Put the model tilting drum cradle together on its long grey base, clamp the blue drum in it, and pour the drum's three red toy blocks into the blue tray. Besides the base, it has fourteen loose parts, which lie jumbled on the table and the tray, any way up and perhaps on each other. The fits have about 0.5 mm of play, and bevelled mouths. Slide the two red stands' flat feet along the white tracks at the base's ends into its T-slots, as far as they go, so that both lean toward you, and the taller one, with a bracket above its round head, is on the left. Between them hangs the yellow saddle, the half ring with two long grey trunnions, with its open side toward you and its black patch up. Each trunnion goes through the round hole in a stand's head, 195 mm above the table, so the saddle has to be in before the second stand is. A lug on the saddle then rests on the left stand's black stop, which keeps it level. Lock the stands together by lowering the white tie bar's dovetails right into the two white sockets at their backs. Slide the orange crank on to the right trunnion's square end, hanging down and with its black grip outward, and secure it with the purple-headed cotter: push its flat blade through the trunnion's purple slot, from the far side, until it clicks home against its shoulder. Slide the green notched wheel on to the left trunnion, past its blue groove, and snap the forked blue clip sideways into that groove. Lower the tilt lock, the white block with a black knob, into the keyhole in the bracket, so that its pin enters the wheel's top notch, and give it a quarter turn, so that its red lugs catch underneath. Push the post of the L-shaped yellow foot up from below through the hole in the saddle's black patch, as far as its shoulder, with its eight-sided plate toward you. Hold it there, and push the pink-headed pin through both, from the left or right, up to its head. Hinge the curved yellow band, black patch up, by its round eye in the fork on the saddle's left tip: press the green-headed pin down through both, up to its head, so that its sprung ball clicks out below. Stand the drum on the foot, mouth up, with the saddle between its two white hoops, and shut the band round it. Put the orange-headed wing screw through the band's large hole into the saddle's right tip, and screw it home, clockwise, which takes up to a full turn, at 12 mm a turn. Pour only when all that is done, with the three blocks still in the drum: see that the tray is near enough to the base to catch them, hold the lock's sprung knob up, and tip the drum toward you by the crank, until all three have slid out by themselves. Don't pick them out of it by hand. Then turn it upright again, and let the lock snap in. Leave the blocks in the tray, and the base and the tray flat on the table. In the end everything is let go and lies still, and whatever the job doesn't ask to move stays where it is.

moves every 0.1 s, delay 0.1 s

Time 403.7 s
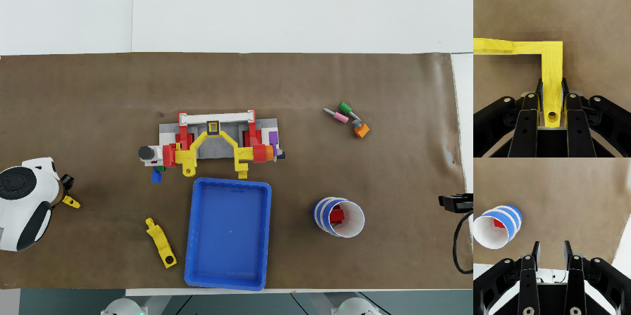C583 R616637244500600500600500509036e606574125 L359708242465593489546528584023e396577154

L501480499
L500473498
L501462496499500500490
L503453493
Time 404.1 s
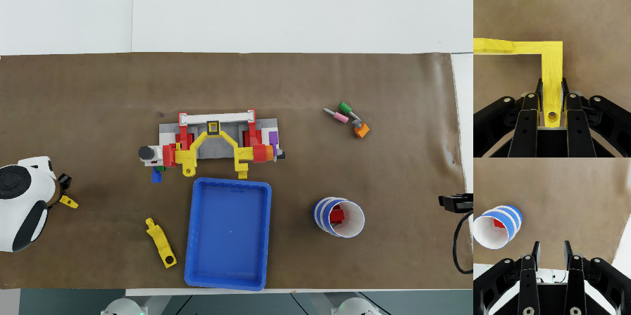C583 R616637244500600500600500509036e606574125 L359704242465593488546528584023e395577151

L506455491494503499490
L509460489489506498490
L511473490481509497490
L512485494474511496490
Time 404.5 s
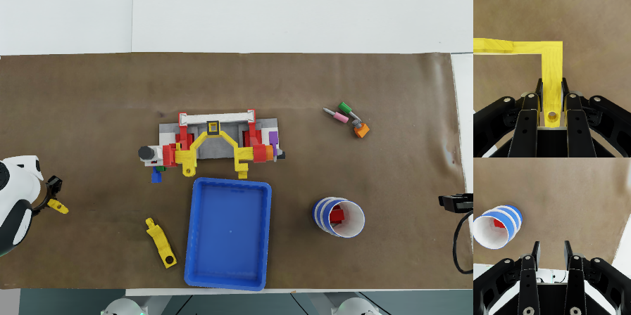C583 R616637244500600500600500509036e606574125 L361691239467593482550533580023e395576145

L513494498467514494490
L513500503461516492490
L512504507460516492490
L512507510460515492490
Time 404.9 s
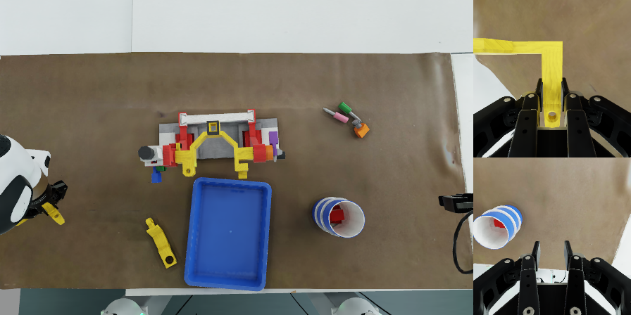C583 R616637244500600500600500509036e606574125 L366686234473586458566549557023e397578154

L510507511463513492490
L509506510467512492490
L507504509473509492490
L506502507477507493490
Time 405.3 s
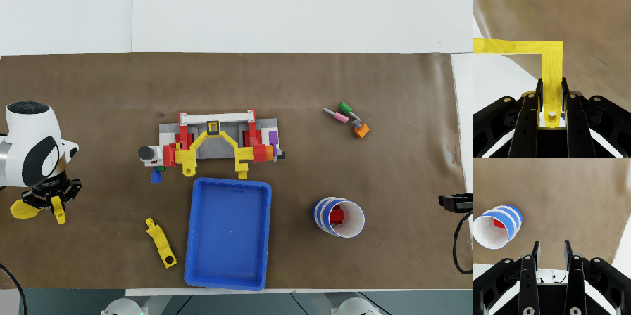C583 R616637244500600500600500509036e606574125 L371687234473569433579556526023e403585174

L503501506482505495490
L502500505486504496490
L500501505490503497490
L499502504492502498490
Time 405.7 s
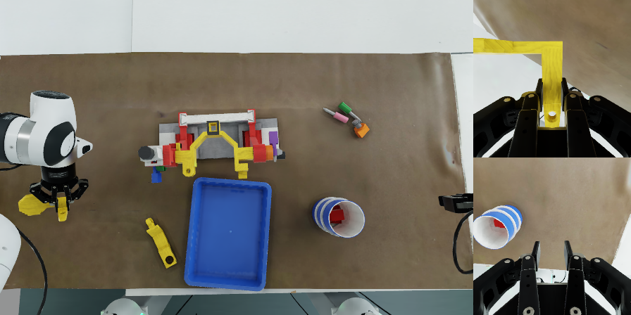C583 R616637244500600500600500509036e606574125 L374687234473558423585552510023e405592184

L497503504494501500490
L496504504495500501490
L496504504497499502490
L495505504498499502490
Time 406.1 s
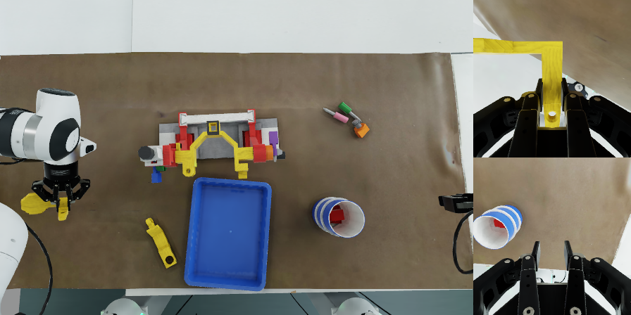C583 R616637244500600500600500509036e606574125 L375686234473554420587550505023e406594186

L495505503
L495504503
L495504503
L496503502
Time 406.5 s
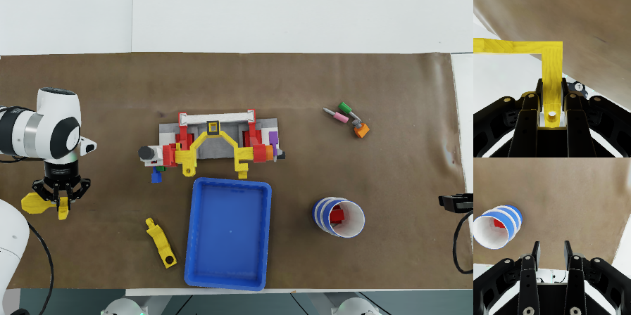C583 R616637244500600500600500509036e606574125 L375687235474554420587550505023e406594187

L497501502
hold
L499498500
L499498500
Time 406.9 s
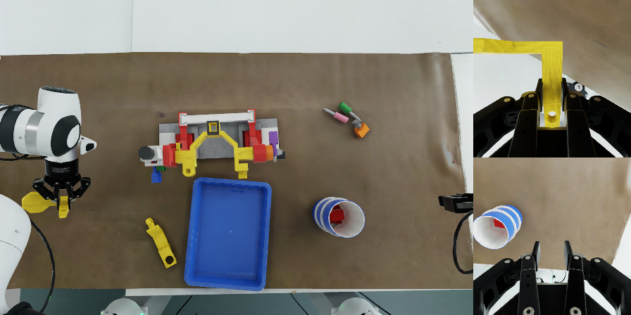C583 R616637244500600500600500509036e606574125 L374688235474553419586550505023e405596189

L498498499
L498498499
L499499498
hold
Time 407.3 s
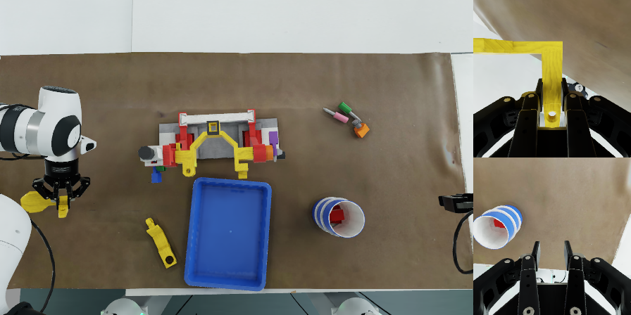C583 R616637244500600500600500509036e606574125 L374687236473553419586551505023e405596189

hold
hold
hold
hold
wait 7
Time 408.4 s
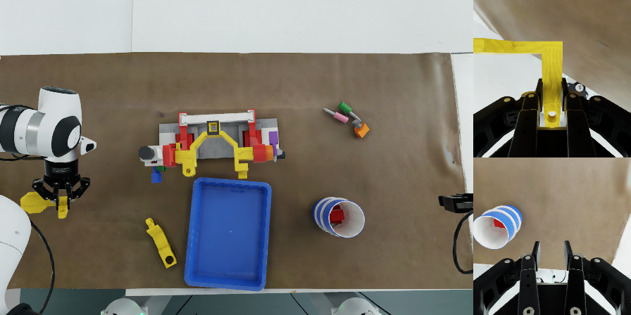C583 R616637244500600500600500509036e606574125 L374687235473552419586551505023e405595188

hold
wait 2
L502501501496501497490
L505500500491503494490
L512499499483506489490
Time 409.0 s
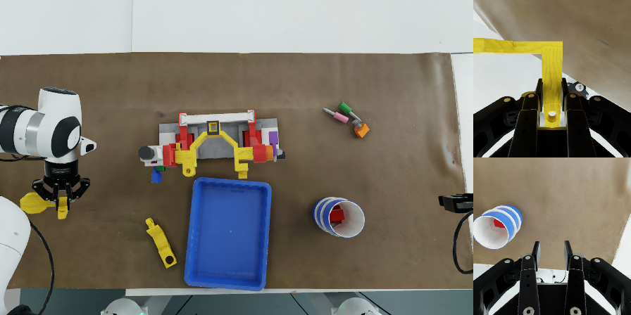C583 R616637244500600500600500509036e606574125 L374687234473552419586551504023e405595188

L517499499477509484490
L522501503473513479490
L524502505471515475490
L523503506474517475490
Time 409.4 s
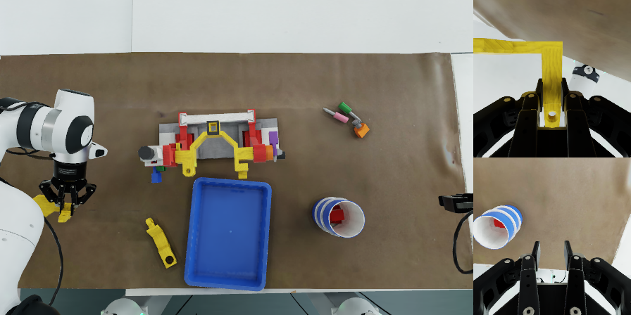C583 R616637244500600500600500509036e606574125 L379685231472540413592537487023e407599192

L521503506477516476490
L517509506482514479490
L513513506485512482490
L507519506489508487490
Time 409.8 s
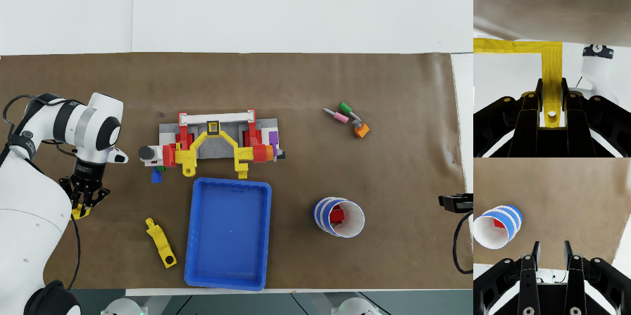C583 R616637244500600500600500509036e606574125 L386687231464528411593512466023e410604196

L504522505491505491490
L501523506494502494490
L499522507496501496490
L499518508497501496490
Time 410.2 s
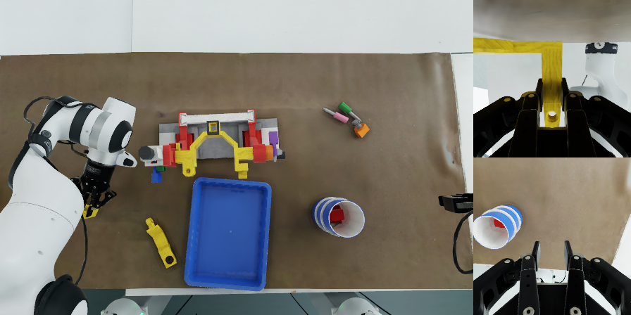C583 R616637244500600500600500509036e606574125 L388691230461525411592504461023e411607198

L499514508497501496490
L499510508498501496490
L499508508498500496490
L500507508498500496490
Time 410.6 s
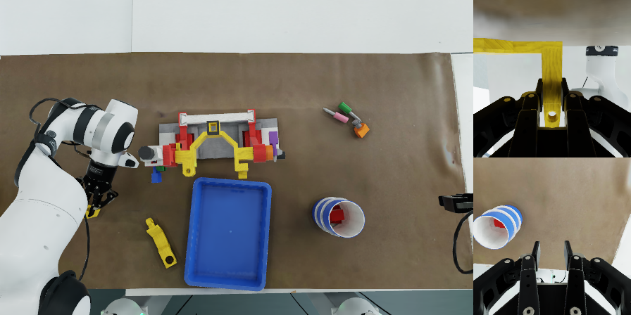C583 R616637244500600500600500509036e606574125 L387693230461524411592503460023e411608199

L500507508498500496490
L500507508498500496490
L500507508498500496490
L499507507498500497490
L499505505
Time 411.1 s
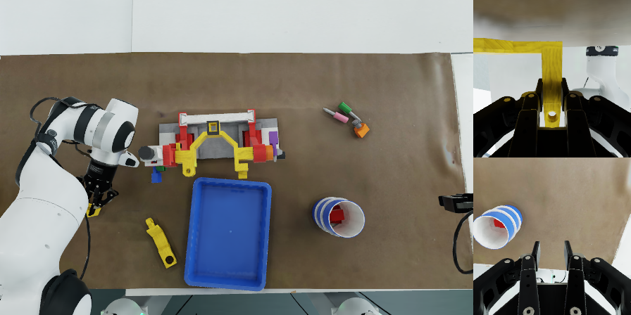C583 R616637244500600500600500509036e606574125 L387694231461525411592501460023e411609200

L499503502
hold
L501497499
L502495498
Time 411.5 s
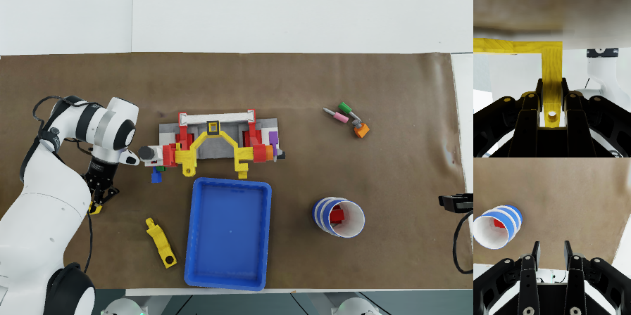C583 R616637244500600500600500509036e606574125 L387696232461524411592500460023e411611202

L502496498
L502497498
L501498498
L501499498
